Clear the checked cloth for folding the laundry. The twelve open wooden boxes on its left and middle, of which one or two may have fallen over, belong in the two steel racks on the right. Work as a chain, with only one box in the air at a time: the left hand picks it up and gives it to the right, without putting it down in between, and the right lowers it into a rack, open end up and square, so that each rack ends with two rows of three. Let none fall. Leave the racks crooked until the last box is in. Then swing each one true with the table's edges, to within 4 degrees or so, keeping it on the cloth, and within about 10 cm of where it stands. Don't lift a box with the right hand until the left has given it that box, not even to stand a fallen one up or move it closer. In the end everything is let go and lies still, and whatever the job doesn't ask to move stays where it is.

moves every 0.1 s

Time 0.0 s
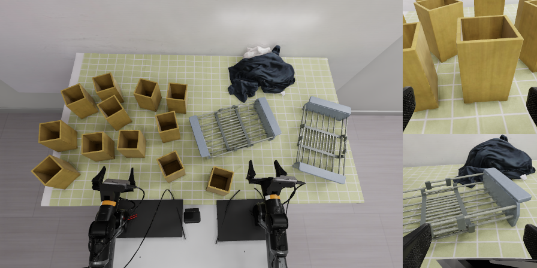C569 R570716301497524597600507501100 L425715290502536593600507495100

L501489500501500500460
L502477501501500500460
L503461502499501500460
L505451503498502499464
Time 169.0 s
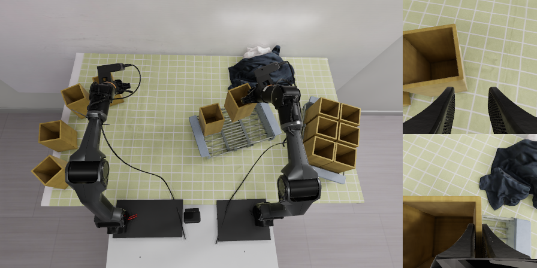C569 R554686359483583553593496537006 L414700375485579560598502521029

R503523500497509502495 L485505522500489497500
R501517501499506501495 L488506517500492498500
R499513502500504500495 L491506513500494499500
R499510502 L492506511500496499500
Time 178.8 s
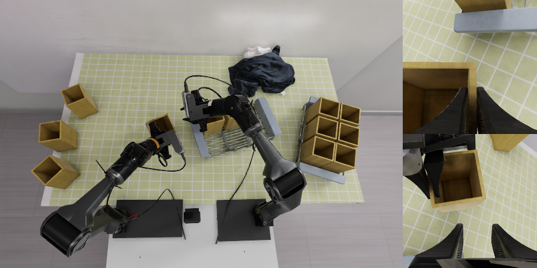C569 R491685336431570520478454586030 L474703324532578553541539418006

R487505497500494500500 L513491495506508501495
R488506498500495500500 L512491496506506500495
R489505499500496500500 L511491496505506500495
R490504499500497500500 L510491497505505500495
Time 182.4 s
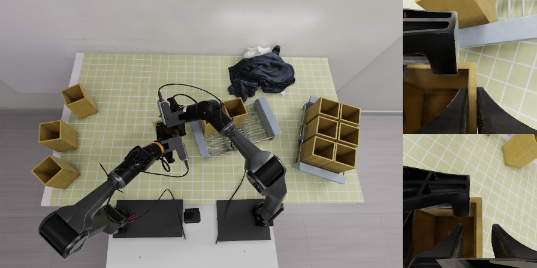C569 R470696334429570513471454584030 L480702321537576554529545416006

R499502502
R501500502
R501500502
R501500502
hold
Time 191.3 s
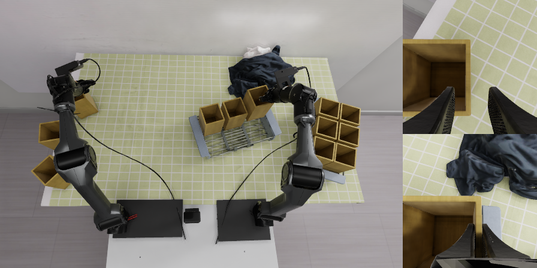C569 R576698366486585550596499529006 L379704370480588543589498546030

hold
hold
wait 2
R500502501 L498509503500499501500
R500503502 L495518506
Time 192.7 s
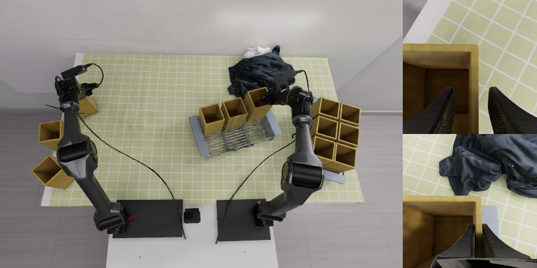C569 R577705367488585551596498527006 L376717375479589541588499547030

R495523504 L499498503
R495519503
R495516503
R495515502
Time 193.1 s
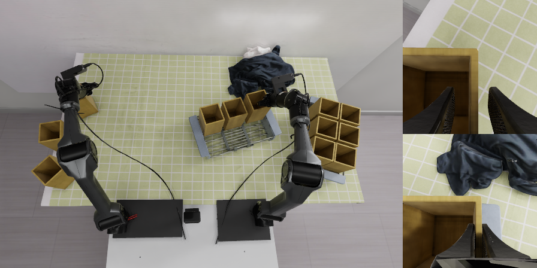C569 R577709367488585552596498527006 L375717375479588542588499547030

R495514502
R495513502 L500498501
R495512502 L500497500
R495513502 L500497500
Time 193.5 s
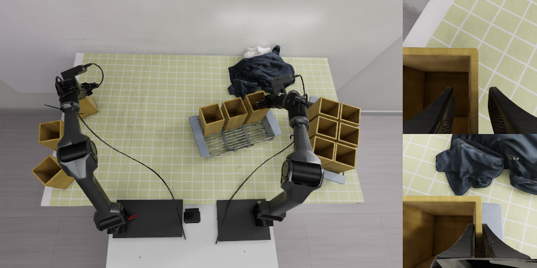C569 R577712368488585552596498527006 L375717375479588543588499547030

R494511501 L500498500
R494509501
R495507501
R495506502
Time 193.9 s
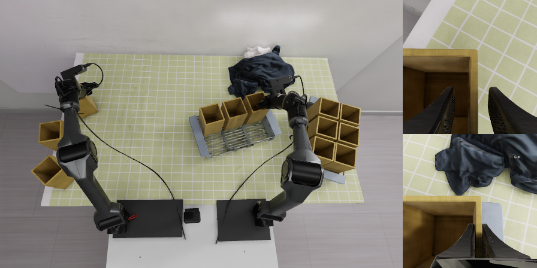C569 R577713367487585552596498527006 L375717375478588543588499547030

R495506501
R496505501
R497502501
R498502500
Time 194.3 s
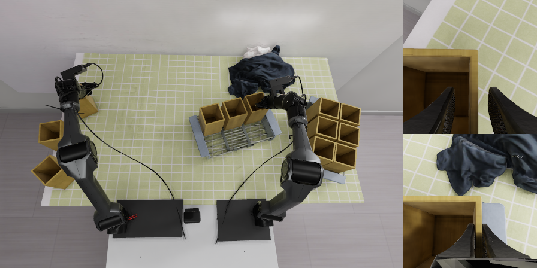C569 R577714368486585551596499527006 L375717375478588543588499547030

hold
hold
hold
R499501500499500500525 L500500500500500500471
R500501500499500500525 L500500500500500500471
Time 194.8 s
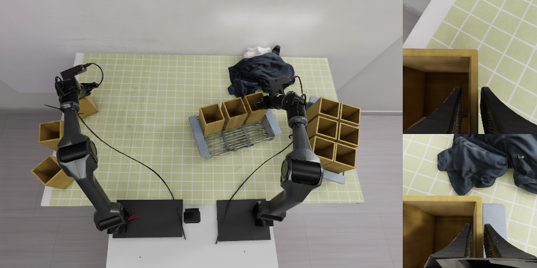C569 R576714368486585551596499528021 L375717375478588543588499547011

R500501500499500500517 L500500500500500500485
L500500500500500500495
R501501499 L500500500500500500495
R501501499 L500500500500500500495
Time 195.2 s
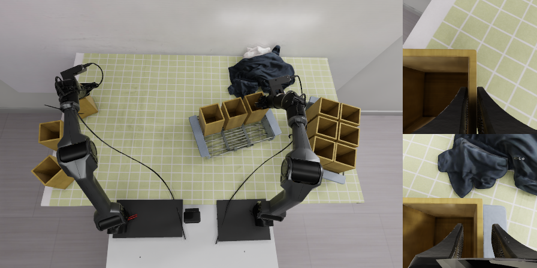C569 R576714368486585551596499528030 L375717375478588543588499547006

R501501498
R502494493 L500492500
R503486488 L500483500
R502472480500499499500 L506471496500502501495
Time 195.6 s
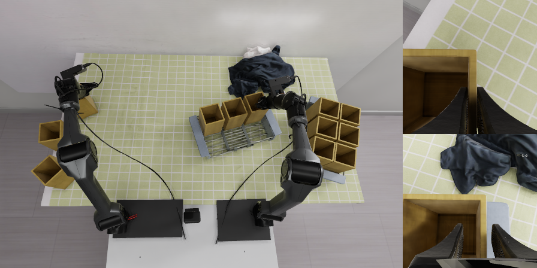C569 R575713366485586550596500529030 L375716374479589541588499547006

R503459475501498499500 L512461494501505502495
R493460476503493498500 L524462490502509504495
R483466479505488498500 L533464487504513506495
R478474482505486497500 L538471487504515507495
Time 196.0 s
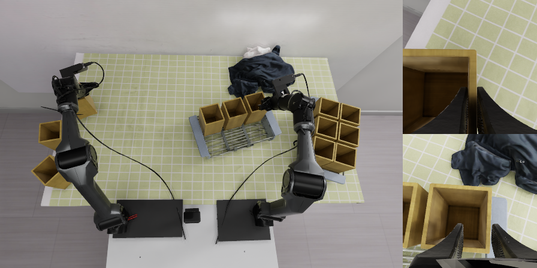C569 R574700360483584552593497535030 L381707370480588542592502540006

R472480484505484497500 L540479488503516508495
R467485485504483498500 L540482488503517508495
R469488487504484498500 L536484489504515508495
R468489487504483498500 L536484488504516508495
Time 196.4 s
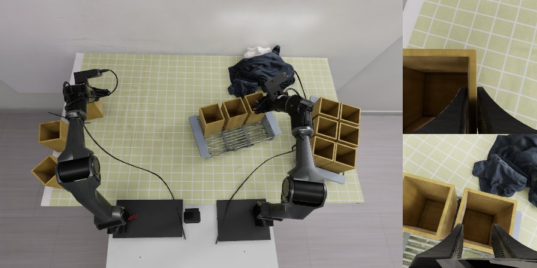C569 R565695356476582552586492551030 L394704364482587546597507525006

R466489487505482498500 L537485487504516508495
R469490488504484498500 L534486489504516508495
R468491488505484498500 L535487488504516508495
R466491488505483498500 L537487487505517508495
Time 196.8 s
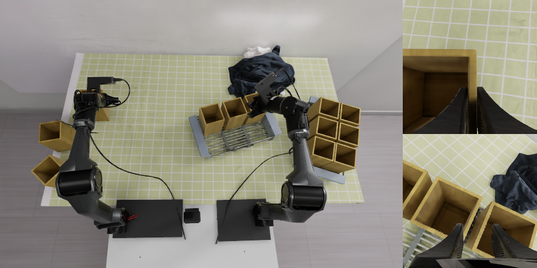C569 R555692353469580551575487565030 L405703358484586549599514509006

R469492489505484498500 L533488488505515507495
R468492489505483498500 L535488487505516507495
R467492488505483498500 L536488486505517507495
R469492488505484498500 L533489488505516507495
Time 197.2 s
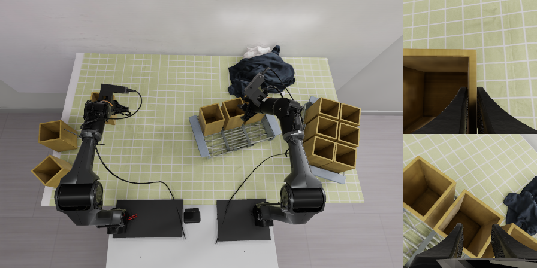C569 R546691351462578549561481577030 L416702352487584552598519493006

R468491488505484498500 L534489487505516507495
R467491488506483498500 L536490486505517507495
R470491489505484499500 L532490488505515506495
R469489489506483499500 L534491487505516506495
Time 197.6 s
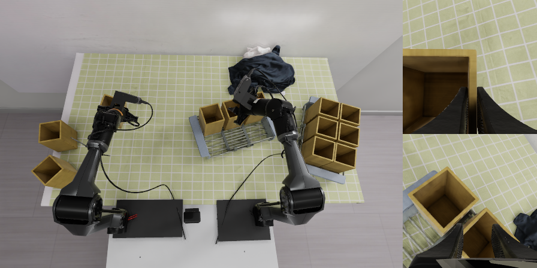C569 R536689348455577545546476586030 L426701347491583555594525477006

R466489489507482499500 L536491485506517506495
R470491490506484499500 L532491487505516506495
R468492489506484499500 L533491486505517506495
R466493489506483498500 L535492484506518506495
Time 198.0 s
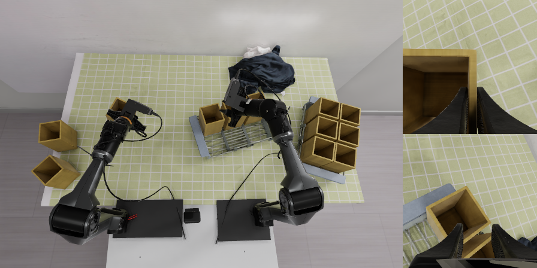C569 R526687345448575542529469591030 L437701341496582558587531462006

R470495490505485499500 L531492486506516505495
R469496490505484499500 L532492486506516505495
R467496489505482499500 L535492484506517505495
R471496491505485499500 L531493487505515504495
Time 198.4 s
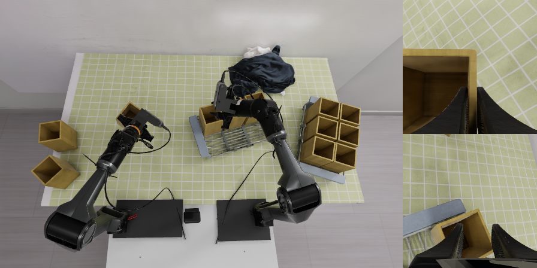C569 R517685342443573537512463592030 L446701335502580560578536449006

R469497489505484499500 L533493486505516504495
R466497489505483498500 L535494484505518505495
R471498490505485499500 L531493486505516504495
R470498489505484499500 L533493486506517504495
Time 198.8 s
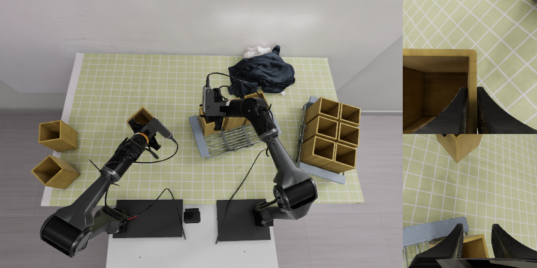C569 R507684339438572531495458590030 L456702329508580560567540438006

R467498488505482499500 L536494484506518504495
R471498490505485499500 L532494487505516503495
R470500489505485499500 L533494488505515503495
R472501490504486499500 L532495489505514503495
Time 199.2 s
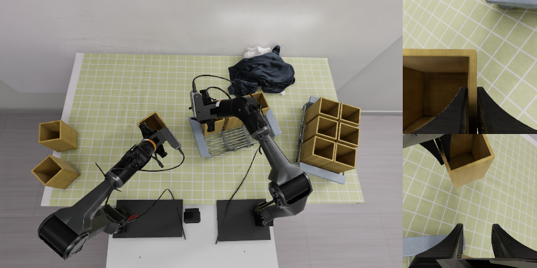C569 R497684337435572524479452586030 L465702324515579560554544428006

R473501491504486499500 L531495489505514503495
R478500492503489500500 L526495492504511502495
R482502494502492500500 L522496494503509501495
R485504496501494501500 L520496496503508501495
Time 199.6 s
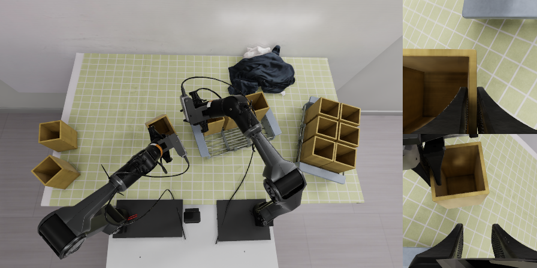C569 R491685335433572519469450581030 L472702321519578559544547424006

R487505497501496501500 L518497498503507501495
R488504498501497501500 L517496499503506501495
R489503499501497501500 L516495500503505500495
R489503500 L515495500502505500495
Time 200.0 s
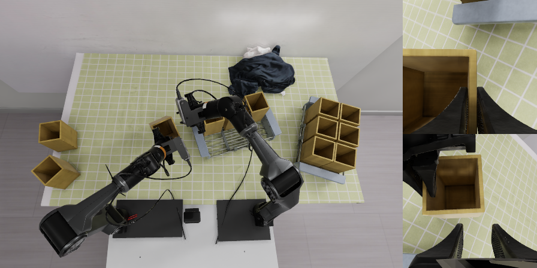C569 R488687334433572517466450579030 L475703319520578559539548422006

R490502501501498501500 L515494500502505500495
R490501501 L515493501503505500495
R493500501 L513493502503504499495
R495499501 L510492503503503499495
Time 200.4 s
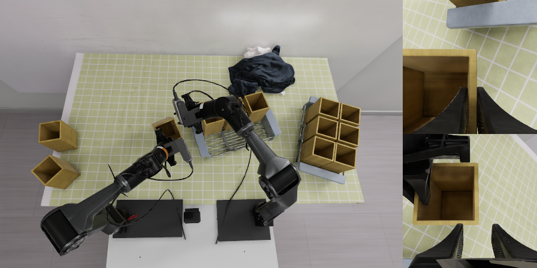C569 R485688334433572516465450579030 L477704319521579558537548421006

R497498501 L509492504503503499495
R498498501 L509492504503503499495
R498498501 L509492504503503499495
R498498501 L509492503503502499495
R498499501 L507493503502502499495
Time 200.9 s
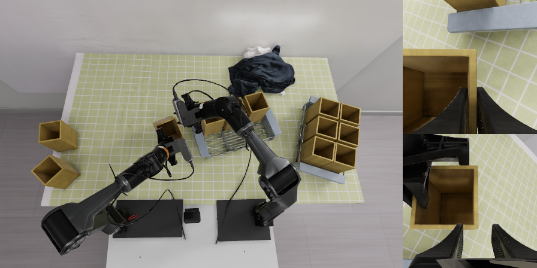C569 R485688334432572516465449579030 L479703319522578559536550421006

R498499500 L504495502
L501498501
L500500500
hold
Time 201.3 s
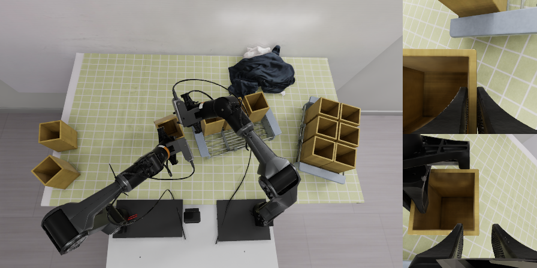C569 R485688334432571516465449578030 L480702320523577560535550421006

hold
R491503498
R481506496500500501500
R483506496
R485509500
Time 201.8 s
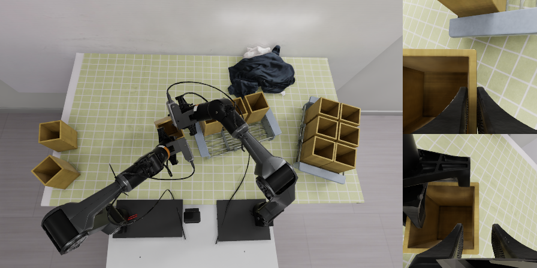C569 R479689333431570516465448578030 L480702320523577559536550421006

R487511502
R488512503
R490511503
R492508503
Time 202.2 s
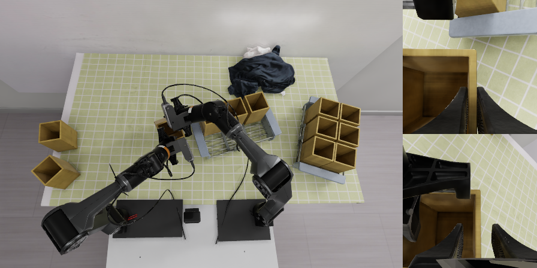C569 R475693333431570515465448578030 L480702320523577559536550421006

R494506503
R494505503
R494505503
R496503502
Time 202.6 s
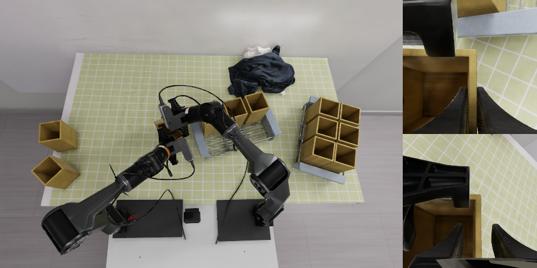C569 R473695333431570516465448578030 L480702320523577559536550421006

R497503502
R497503502
R498502502
R500501502
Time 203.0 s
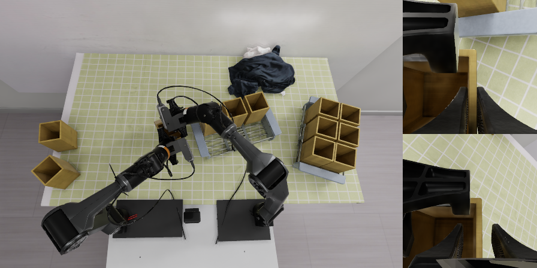C569 R471696333431570516465448578030 L480702320523577559536550421006

R501500502
R501500502
R501500502
R501500502
R501500502
hold
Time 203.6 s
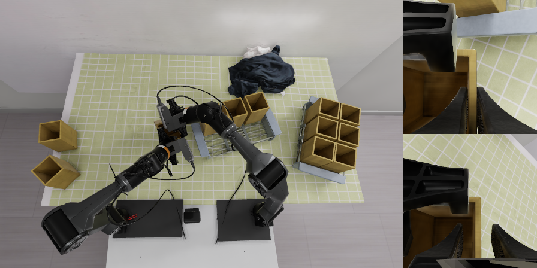C569 R472696334431571516465448578030 L480702320523577559536550421006

hold
hold
hold
R500500500500500500470
R500499500500500500470
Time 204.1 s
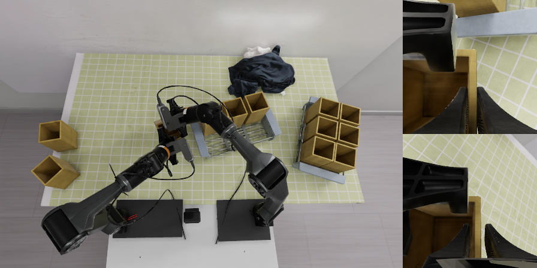C569 R472696334431571516465448578011 L480702320523577559536550421006

R500500500500500500485
R501500500500501500495
R501500500500501500495
R500500500500500500495
R500500500 L500500500500500500525
L500500500500500500525
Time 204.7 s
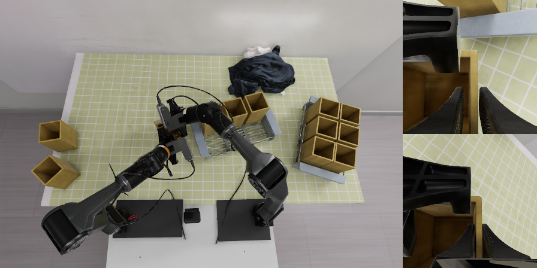C569 R472697334432571516465449578006 L480701320523577560535550421021

L500501500500500500517
R500496499 L499503499
R500495499 L499503499
R500495499 L499503499
R500495499 L499503499
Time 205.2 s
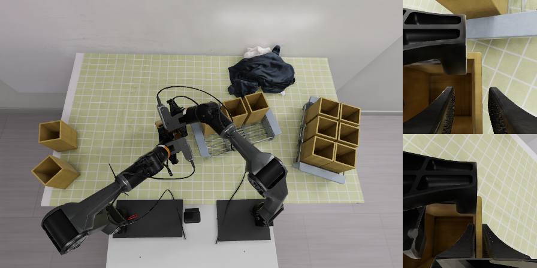C569 R472697334432572516465449578006 L480701320524577560535551421030

R502501505 L496496493
R503507510 L494489487
R506505518500504502495 L485482480499498500500
R509504526499509502495 L478479475498496499500
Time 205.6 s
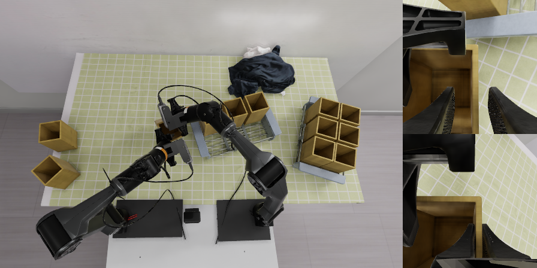C569 R472698336431571517466448579006 L478696317524575561536551422030

R508503523498509501495 L480484480498496499500
R508498522497510502495 L474491482497492498500
R507492521497511502495 L466496483496488497500
R508489523497513503495 L460497483495486496500
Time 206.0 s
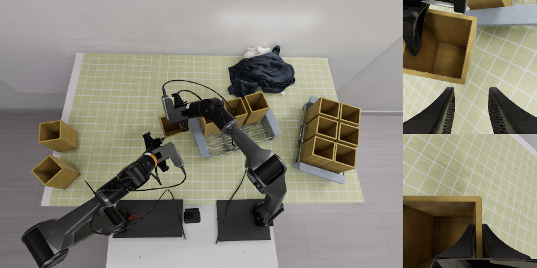C569 R474697342432570522476451584006 L469691311522575563545549425030

R511484519496515503495 L456498487495484495500
R514481516495516503495 L454499490495482494500
R513483512496514502495 L463502492495485495500
R516477506496515503495 L464503493495483495500
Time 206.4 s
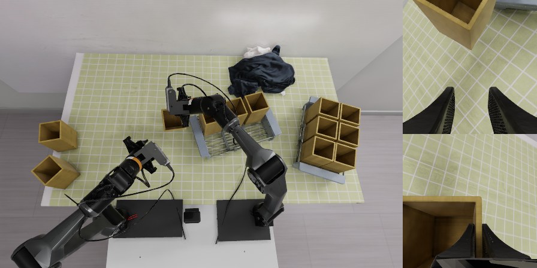C569 R477694346435571528491456589006 L456689308516575564561544434030

R519470500495516503495 L461503493495481494500
R516474499497512503495 L469504494496485495500
R519474495496513503495 L468504494496484495500
R522473492495515503495 L464505494495482494500
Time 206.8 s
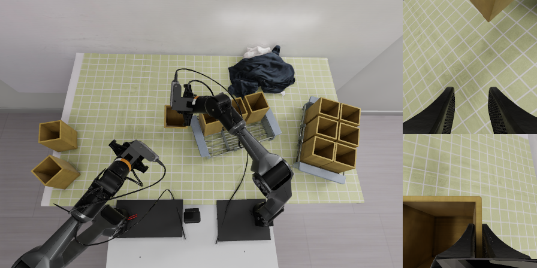C569 R482686345437570535506460591006 L445689307508575565575539446030

R527472487492518504495 L459505493495478494500
R529472484491519503495 L458506492495478493500
R531475482491519503495 L460507492495477493500
R532478481491519503495 L460507492496477493500
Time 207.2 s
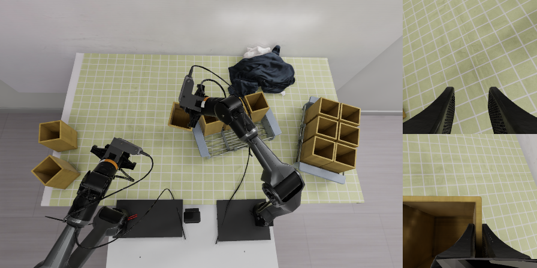C569 R491676340443571541527469591006 L431689305497577564589531467030

R534483481491519502495 L462507492496478493500
R535486481491519502495 L463508491496478493500
R536492480491519502495 L464508491496478493500
R537495480491520502495 L465508490496478493500
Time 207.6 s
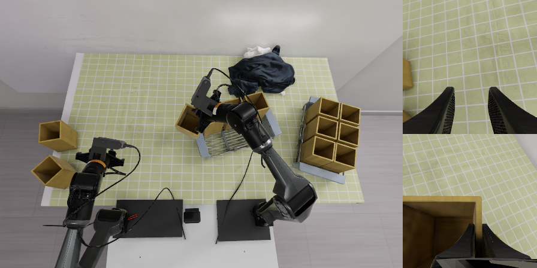C569 R502671333450574545546479586006 L419690302486578561597524492030

R537499481491520501495 L465508490497478493500
R538501482492520501495 L466509490497478493500
R538505483492520501495 L466509490497478493500
R537508484492520501495 L466509490497478493500
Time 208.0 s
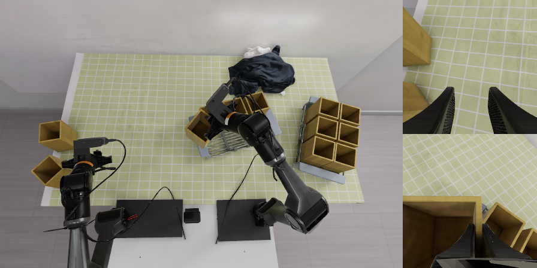C569 R513671325458578547564488576006 L407691298475579556597517518030

R536512487492520501495 L465510491497478492500
R537515490493521500495 L464510491497478491500
R535520495493521500495 L464509492498478491500
R534524499494521500495 L463508493499478492500
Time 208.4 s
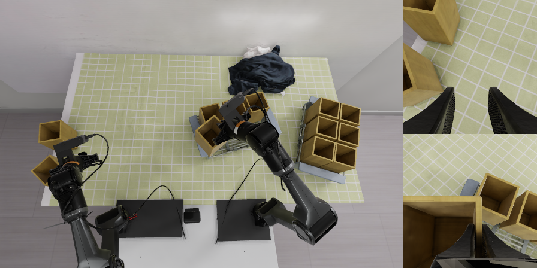C569 R523676321468582548579494561006 L395694294468583546589510544030

R532529505495522500495 L462507493500478492500
R530532511496522501495 L460507493501478493500
R525530517498520501495 L462507494501480493500
R520526519499517501495 L467507496502483494500
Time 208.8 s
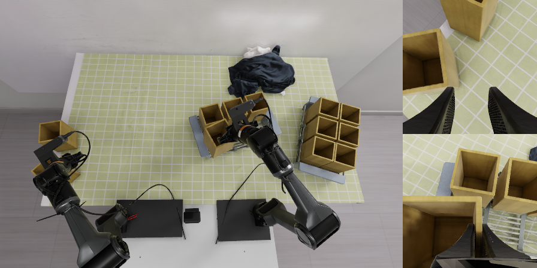C569 R531686322479585548590498543006 L382697291464586537576504564030

R515521518500513501495 L473506497502487495500
R511516516501510500495 L480505499502490496500
R508516513501507499495 L485505502502494497500
R507515511501506499495 L488506503501496497500
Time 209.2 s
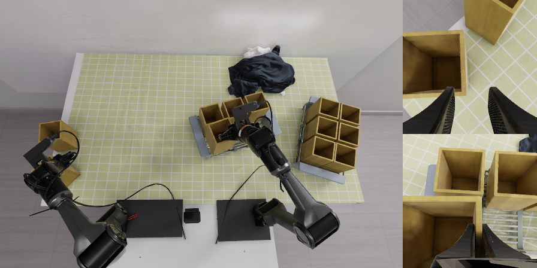C569 R534692325483585550594500533006 L376700289464587533569501573030

R506514510500504499495 L490507504501497498500
R505512510500504499495 L491506504
R505511509501503499495 L492505504501498499500
R504511508501503499495 L493506504
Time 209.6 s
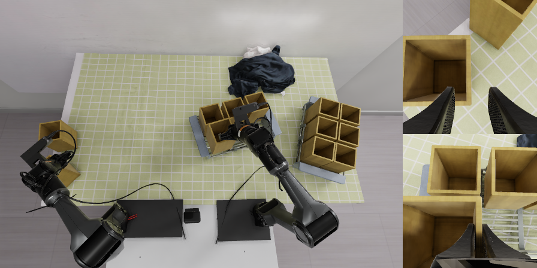C569 R535695326484585550595500530006 L373702290464587533567500575030

R505511508501503498495 L494507503500498498500
R504509508500502498495 L495507503
R504506507 L497505502
R503504506 L498503502
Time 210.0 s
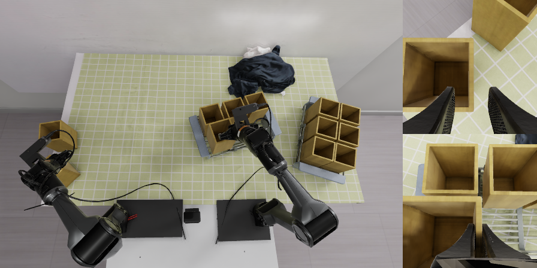C569 R535697327485585550596500529006 L372703290464588532566500576030

R503503506 L499503501
R503503506 L500503502
R503503506 L500502502
R502502504 L501502502
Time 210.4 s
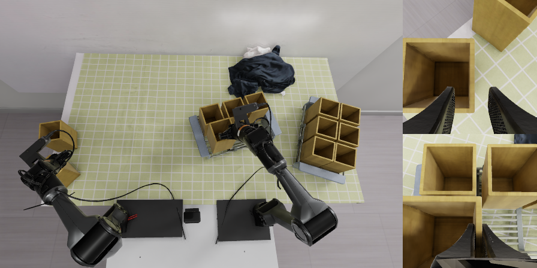C569 R536697328486585550596500528006 L372703290464588532565500576030

R501501503 L501502501
R501500502
hold
hold
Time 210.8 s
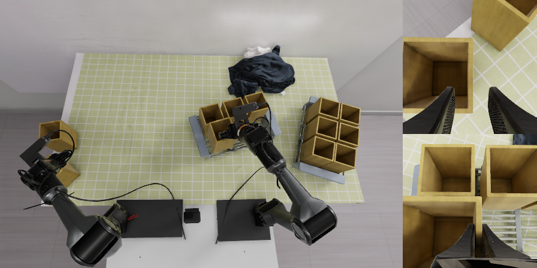C569 R536698329486585551596499528006 L372704291464588532565499576030

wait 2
R498501502 L496509503
R496503505501501500495 L493518506501500501500
R494505506 L490526508
R493506506 L489529510
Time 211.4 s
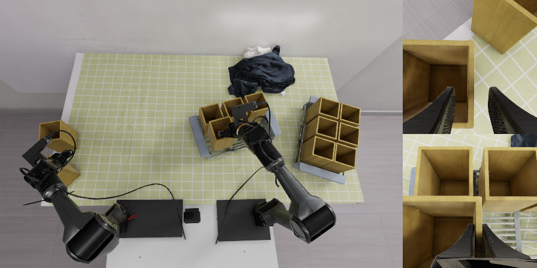C569 R536699330487585551596498527006 L370708292464587532565498576030

R494507504 L489524509
R495509502 L491519508
R496515500 L494513505
R497521499 L496509503
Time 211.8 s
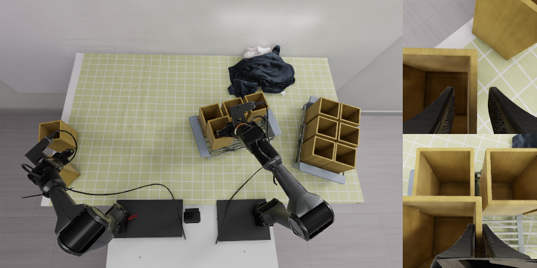C569 R535702332487584552596498527006 L366716295464587533564498577030

R497523498 L499506501
R497522498 L500503501
R497518498 L501502500
R497515499
